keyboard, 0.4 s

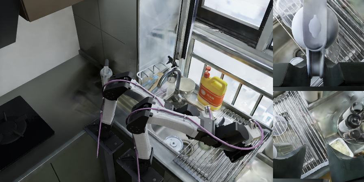R 419 912 543, 78 59 21, 25 0 -97, 49. L 306 1013 695, 81 57 8, 10 0 -100, 18. Camera 1126, 0 71 70, 100 0 0

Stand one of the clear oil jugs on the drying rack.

L> d1 x18
